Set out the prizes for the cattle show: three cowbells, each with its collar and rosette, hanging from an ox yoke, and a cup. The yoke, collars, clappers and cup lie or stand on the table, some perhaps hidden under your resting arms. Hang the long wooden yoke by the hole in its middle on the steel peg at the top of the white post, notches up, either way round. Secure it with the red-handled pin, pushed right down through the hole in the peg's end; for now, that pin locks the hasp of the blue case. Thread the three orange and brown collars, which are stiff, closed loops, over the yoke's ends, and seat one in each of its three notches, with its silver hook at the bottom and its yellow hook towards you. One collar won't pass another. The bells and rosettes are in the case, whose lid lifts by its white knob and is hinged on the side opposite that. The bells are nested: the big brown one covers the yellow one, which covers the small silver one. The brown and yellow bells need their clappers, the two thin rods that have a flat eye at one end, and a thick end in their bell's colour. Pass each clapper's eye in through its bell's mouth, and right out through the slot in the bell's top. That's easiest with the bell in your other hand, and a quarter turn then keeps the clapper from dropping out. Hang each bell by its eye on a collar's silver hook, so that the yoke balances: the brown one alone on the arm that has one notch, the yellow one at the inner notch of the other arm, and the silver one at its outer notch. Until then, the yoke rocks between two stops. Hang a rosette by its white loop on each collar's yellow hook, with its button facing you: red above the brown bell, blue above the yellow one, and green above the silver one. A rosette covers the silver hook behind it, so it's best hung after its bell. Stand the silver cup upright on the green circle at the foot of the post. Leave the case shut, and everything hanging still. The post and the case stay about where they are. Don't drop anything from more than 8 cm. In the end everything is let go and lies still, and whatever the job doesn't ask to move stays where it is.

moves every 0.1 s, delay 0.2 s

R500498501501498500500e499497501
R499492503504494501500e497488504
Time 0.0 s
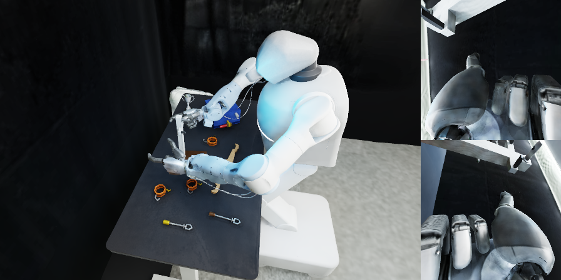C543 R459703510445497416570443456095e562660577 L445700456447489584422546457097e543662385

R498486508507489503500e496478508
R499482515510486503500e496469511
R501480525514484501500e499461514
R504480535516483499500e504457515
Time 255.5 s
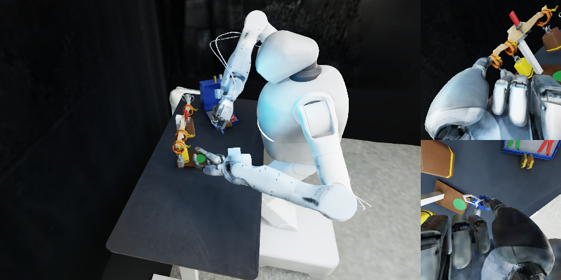C543 R514702501458587525533489594015e558599568 L488681430439474575483597519038e600668360

hold
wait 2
R489497491501499504490e494501493
R464487465502494514490e481504476
R446475431500488523490e470509458
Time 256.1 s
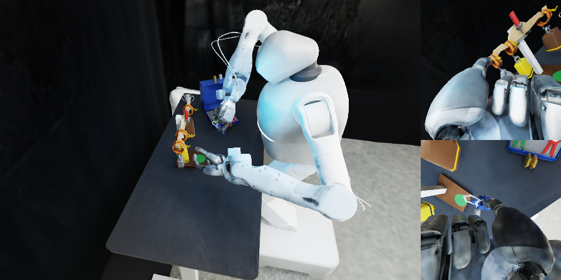C543 R512701499454585526532489594015e554599562 L488681430439474575483597519038e600668360

R449466405496486526490e468514449
R466464401493488523490e474516450
R486475432493493513490e485512467
R497491474497497504490e495505488
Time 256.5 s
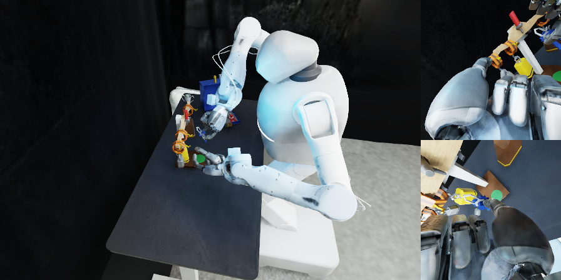C543 R491687463423563511517502599015e545602549 L488681430439474575483597519038e600668360

R499499496
hold
hold
hold
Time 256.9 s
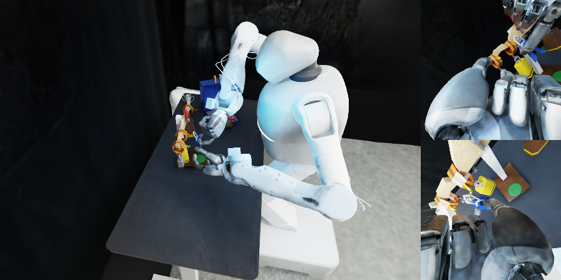C543 R490685456421561508514505599015e542604542 L488681430439474575483597519038e600668360

R502501500
R503501501
R499501502
R495502502e503489490
R497502500e504487488
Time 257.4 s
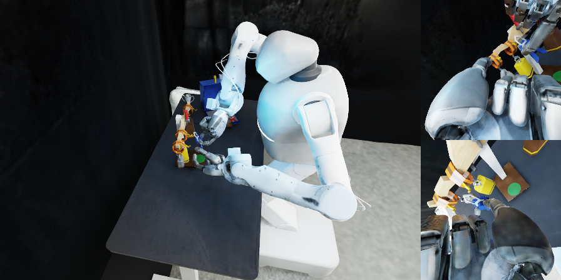C543 R490685457421561508514505599015e542604542 L488681430439474575483597519038e600668360

R497500499
R496502500
R496502501
R497502501
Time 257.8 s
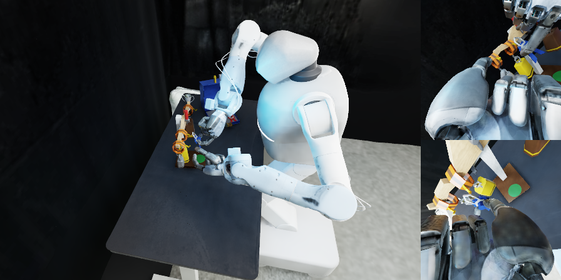C543 R489686457421561508514505599015e543601539 L488681430439474575483597519038e600668360

R497502500e501496494
R497502500e501495493
R497500500
R498501500
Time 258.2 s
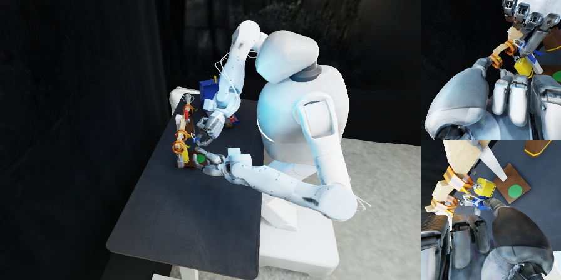C543 R487687457421561508514505599015e543601538 L488681430439474575483597519038e600668360

R498502500
R498503500
R497502500
R498502500
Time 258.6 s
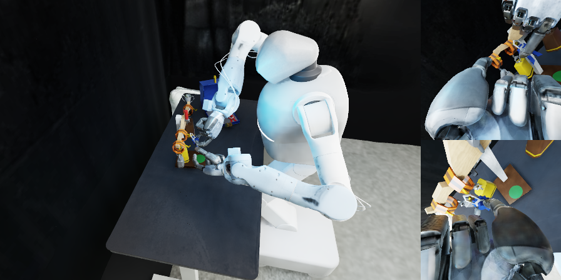C543 R486688457421561508514505599015e543601538 L488681430439474575483597519038e600668360

R500503500
R501503499
R501503499
hold
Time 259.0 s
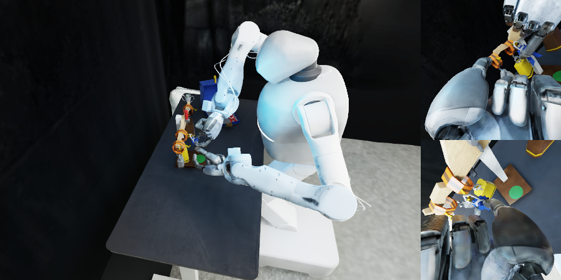C543 R486689457421561508514505599015e542602537 L488681430439474575483597519038e600668360

hold
hold
hold
hold
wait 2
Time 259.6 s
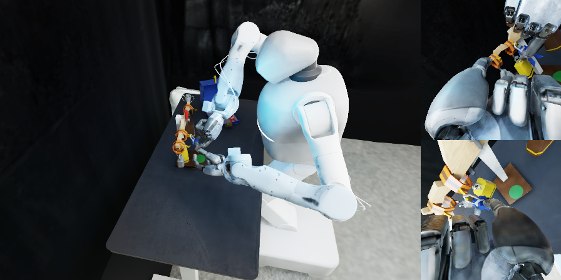C543 R486689457421561508514505599015e542602537 L488681430439474575483597519038e600668360

hold
hold
hold
hold
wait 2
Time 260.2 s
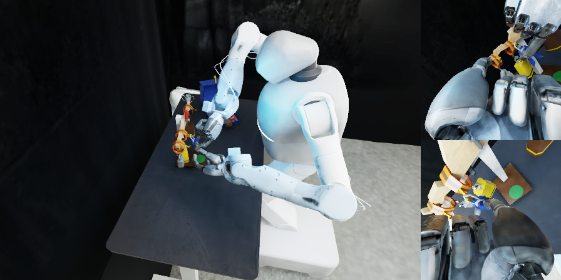C543 R486689457421561508514505599015e542602537 L488681430439474575483597519038e600668360

hold
R500500500500500500519
R500500500500500500519
R500500500500500500511
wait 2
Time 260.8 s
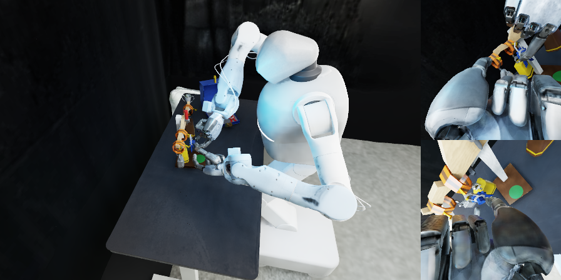C543 R486689457421561508514505599027e542602537 L488681430439474575483597519038e600668360

hold
hold
hold
hold
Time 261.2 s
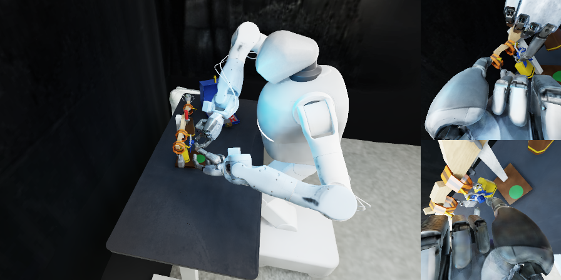C543 R486689457421561508514505599027e542602537 L488681430439474575483597519038e600668360

hold
hold
hold
R503501500498501499500e499503503
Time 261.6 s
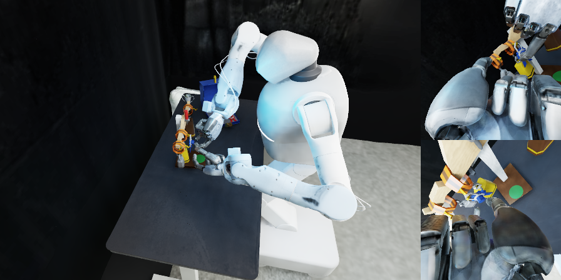C543 R486689457421561508514505599027e542603538 L488681430439474575483597519038e600668360

R509505498494502494500e497510511
R516509496489503488500e495520521
R521511495484505484500e495531531
R524510497480507480500e498540539
